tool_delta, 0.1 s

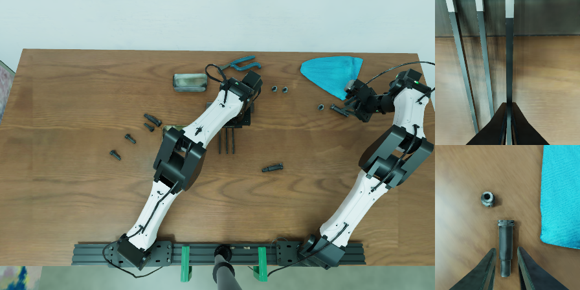R 473 859 454, -42 84 35, 55 -7 83, 20. L 67 863 386, 1 100 10, 100 -1 1, 4. Camera 909, 2 94 34, 100 -2 0

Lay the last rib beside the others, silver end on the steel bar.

R504503495499503499500 L507505503500504499496
